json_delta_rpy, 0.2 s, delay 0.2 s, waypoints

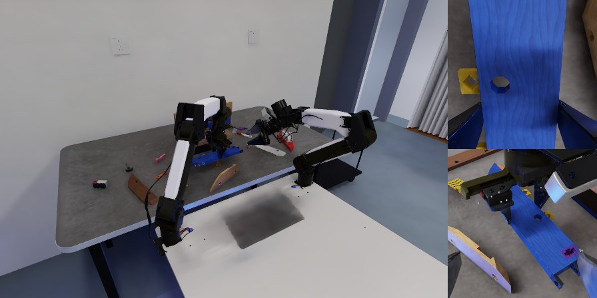R 208 -146 170, 45 75 -49, 86 -51 0, 87. L 285 -28 84, 0 4 -100, -100 -2 0, 54. Camera -577 430 666, 75 -43 -49, -50 -87 0

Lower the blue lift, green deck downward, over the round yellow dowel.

{"right": {"position": {"x": 0.6, "y": -0.4, "z": 0.5}, "rotation": {"roll": 0.0, "pitch": 0.2, "yaw": 0.1}, "grip": 1.00}, "left": {"position": {"x": 16.1, "y": 2.3, "z": -3.3}, "rotation": {"roll": 0.4, "pitch": 0.4, "yaw": -0.4}, "grip": 0.15}}
